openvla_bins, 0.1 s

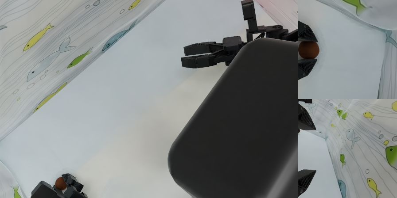R 94 -117 944, -96 10 25, 18 -46 87, 78. L -270 263 1058, -41 -19 89, 62 -78 12, 35. Camera 1111, 0 -15 -99

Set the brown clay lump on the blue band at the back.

128 128 128 128 128 128 193 130 124 121 128 128 128 68
